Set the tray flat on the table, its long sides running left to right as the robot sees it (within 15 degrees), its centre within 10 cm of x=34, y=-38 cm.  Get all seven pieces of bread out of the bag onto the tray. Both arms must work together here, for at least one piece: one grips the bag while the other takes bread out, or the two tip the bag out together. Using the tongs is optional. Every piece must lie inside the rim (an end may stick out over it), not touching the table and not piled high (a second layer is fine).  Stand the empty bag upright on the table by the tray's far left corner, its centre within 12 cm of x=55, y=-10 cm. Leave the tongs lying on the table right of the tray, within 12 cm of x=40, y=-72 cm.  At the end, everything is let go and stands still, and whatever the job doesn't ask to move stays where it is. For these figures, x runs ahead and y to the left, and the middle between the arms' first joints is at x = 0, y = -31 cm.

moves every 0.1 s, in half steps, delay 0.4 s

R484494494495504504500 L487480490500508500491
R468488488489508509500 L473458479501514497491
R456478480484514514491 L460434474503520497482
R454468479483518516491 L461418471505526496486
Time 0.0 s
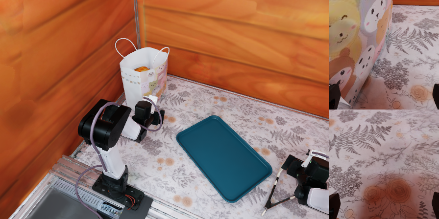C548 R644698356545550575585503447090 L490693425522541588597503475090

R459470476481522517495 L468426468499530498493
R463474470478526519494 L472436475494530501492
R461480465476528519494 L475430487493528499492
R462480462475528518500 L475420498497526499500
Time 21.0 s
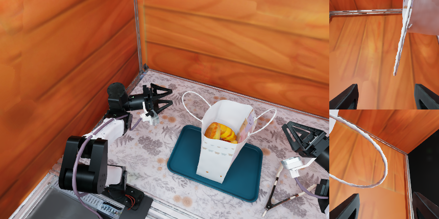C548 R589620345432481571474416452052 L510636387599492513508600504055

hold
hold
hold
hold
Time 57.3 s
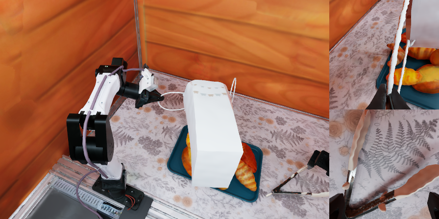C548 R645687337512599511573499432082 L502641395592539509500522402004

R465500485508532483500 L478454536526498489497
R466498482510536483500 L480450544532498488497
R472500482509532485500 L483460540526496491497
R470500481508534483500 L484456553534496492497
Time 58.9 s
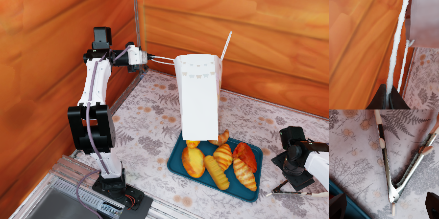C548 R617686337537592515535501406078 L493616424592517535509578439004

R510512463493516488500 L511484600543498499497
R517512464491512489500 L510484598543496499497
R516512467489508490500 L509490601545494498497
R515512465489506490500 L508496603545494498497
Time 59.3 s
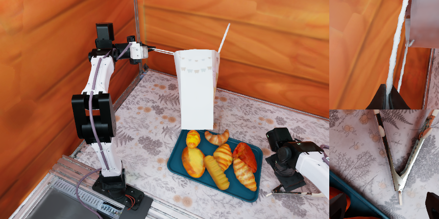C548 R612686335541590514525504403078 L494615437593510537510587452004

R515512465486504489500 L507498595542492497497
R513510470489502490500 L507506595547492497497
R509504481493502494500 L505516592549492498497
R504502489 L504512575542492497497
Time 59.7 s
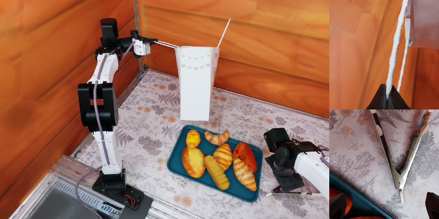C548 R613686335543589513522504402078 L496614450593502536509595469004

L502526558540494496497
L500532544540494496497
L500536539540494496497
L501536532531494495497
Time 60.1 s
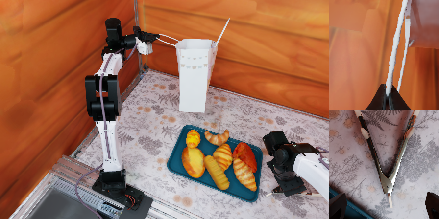C548 R614687331546588509520499402078 L497617461594496535509599486004

L500538524522494495497
L501536517515494494497
L501538517508494494497
L500548520502494495497
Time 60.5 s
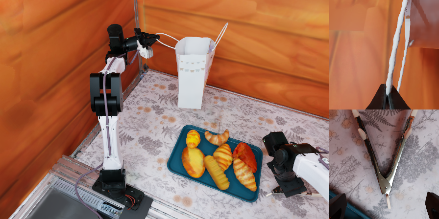C548 R614687331547588508520498402078 L497622467594490533509599505004

L501552522500494496497
L501554522498494495497
L500554520498494495497
L500552520498494495497
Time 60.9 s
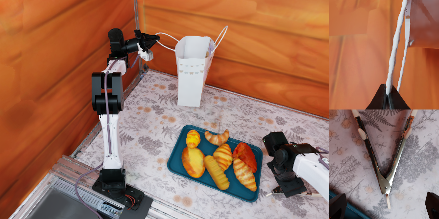C548 R614687331547588508520498402078 L497623467594487532510599513004

L500546520496494495497
L499540518494494496497
L501536517493494494497
L501534517493494494497
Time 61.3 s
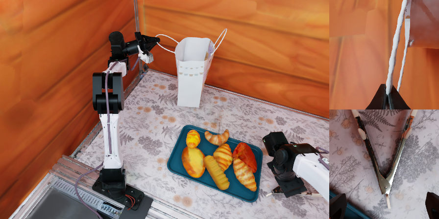C548 R614687331547588508520498402078 L497626467594486532510598516004

L501534517493494494497
L499536518493494494497
L499532518493494494497
L497520514494494496497
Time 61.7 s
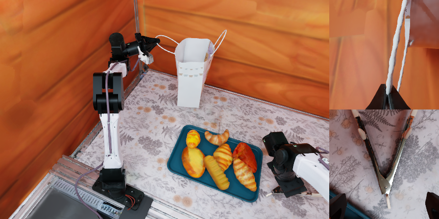C548 R614687331547588508520498402078 L497626467594486531510598517004

L498502510498494496497
L497492503
L498492501
L499494498
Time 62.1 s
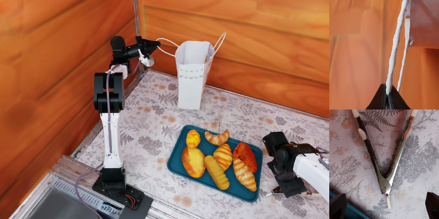C548 R614687331547588508520499402078 L498632469593486533511599513004

L499496498
L501496497
L501496497
hold
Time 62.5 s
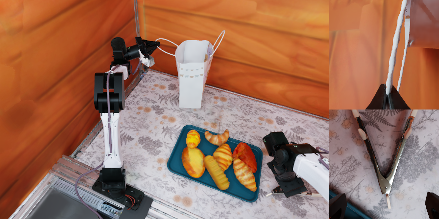C548 R614687331547588508520499402078 L497631470592484535512598514004

L501496497
L501496497
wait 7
R508520503 L499508498
R515542504 L499518498499502503497
R523564507500498500500 L499528498
R528574514 L499530498
R532578523504496498495 L499532498502502505497
R534582529504496500495 L499530498504502505497
R532568532504496500500 L499528498504502505497
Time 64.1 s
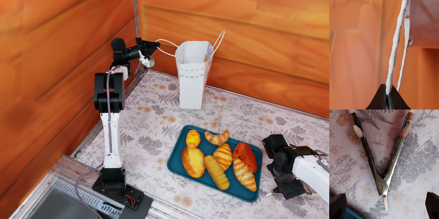C548 R616692329546588507520497402078 L497633470592485535512599512004

R528556534506496499500 L499526498504502505497
R521540532506494499500 L500520500504502505497
R518532525506496499500 L500516500503502503497
R513522520504496500460 L500514500503504503538
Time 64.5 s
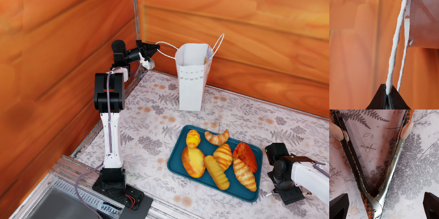C548 R620704328546589505519496402073 L497636469592486535511599511004

R509516516502498499460 L500514500501504502538
R505512511500498500460 L500514500501504502525
R505512507497498499466 L500514500
R504512505497498499475 L498514501
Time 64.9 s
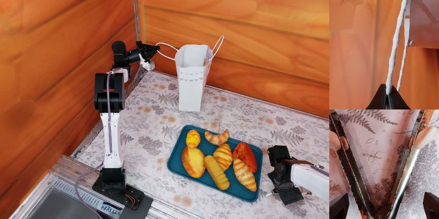C548 R623708331546588509521499402054 L497637469592486535510599512015

R504512505497498499484 L499514503
R505512502496500500484 L499510503
R504512500496500500484 L499504503
R504512500
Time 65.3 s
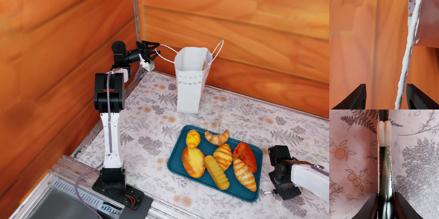C548 R623708332546588510521500402017 L498637469593486534510599513040

R504512500 L500496500
R504512500 L488496497502498499507
R504512500 L476496491502496499507
R504512500 L454498479500492500519
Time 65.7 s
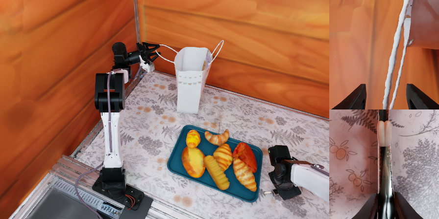C548 R623708332546588510522499402017 L498639469593487533510599512040

R504512500 L435502472498488501516
R504512500 L442490473500490500508
R507504501 L450458465507492501515
R509496500 L462440462513494501515
R510490502 L464444459511494500508
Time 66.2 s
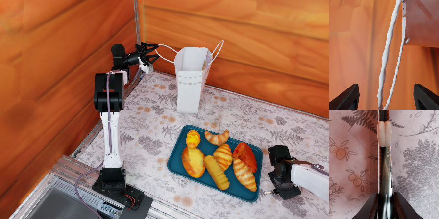C548 R623708332546588510522499402017 L495642468593487535509599512058

R511486504 L465452465508494499500
R507486506 L475460472504496500500
R507480506 L480460474504496500509
R508474508 L484458472504498500509
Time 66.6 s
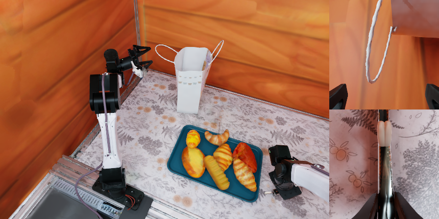C548 R624708332546588509522499402017 L486644466591488540508599511077

R510470509 L482458473504496500505
R511466510 L480460474506496499500
R510464509 L480462474504496500500
R510464509 L482462475
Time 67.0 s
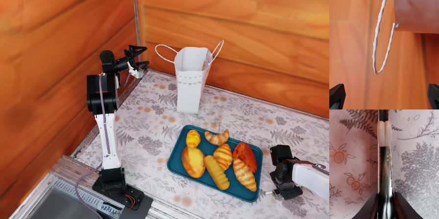C548 R624708332546588509522498402017 L483644465590488541508599511083

R508466509 L487460475
R507468510 L490458478
R505470511 L493460479
R505472511505500498490 L496462480
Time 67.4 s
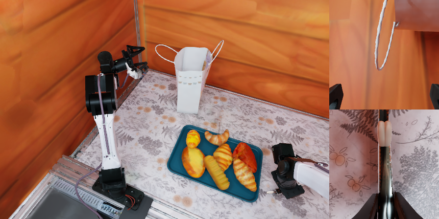C548 R625707332545589507522497402017 L481644464590488543508599512085

R505472511506500499490 L494462481
R505474511505500498490 L494462481
R504482505 L495464485
R503494501 L498476490
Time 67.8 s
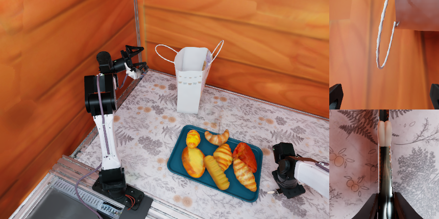C548 R625706332545589506522496402017 L480644463590488543508599512085

L499494498
L499508503
L499510503
L499508503
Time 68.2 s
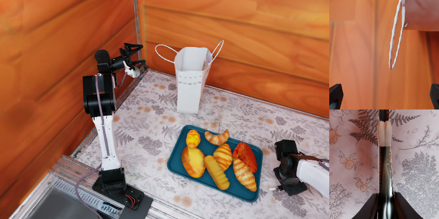C548 R626703333546589509522498402017 L479638461589487543507599515085

L499506503
L499506503
L499506503
L499506503
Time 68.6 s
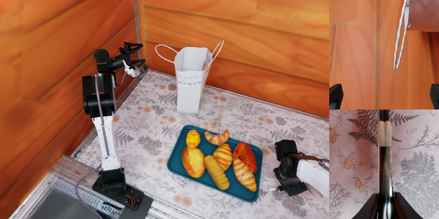C548 R626703333546589508522498402017 L480638460589487543508599515085

L499506503
L499506503
L499504503
L499504503
L499504503
L499504503
L501504502
L501504502
L501504502
R510500502503494501490 L501504502
R520500506503486501490 L501504502
R537502510501472502490 L501504502
R544504516501458502490 L499504503
R547508519502448504490 L501504502
